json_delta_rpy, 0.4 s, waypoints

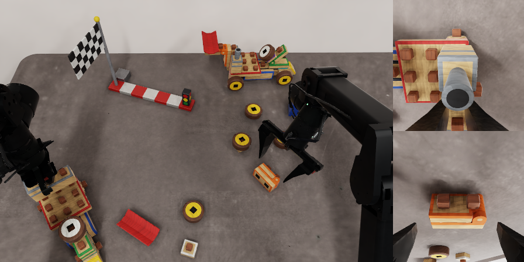R 372 -215 53, -30 40 -87, -81 -58 1, 81. L 334 307 113, 0 0 -100, 85 53 0, 13. Camera 19 -5 714, 58 -3 -81, -4 -100 0

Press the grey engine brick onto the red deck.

{"right": {"position": {"x": 0.1, "y": -0.1, "z": 0.1}, "grip": 0.93}, "left": {"position": {"x": -1.7, "y": -0.2, "z": -7.0}, "rotation": {"roll": -0.1, "pitch": 0.0, "yaw": 0.0}, "grip": 0.00}}
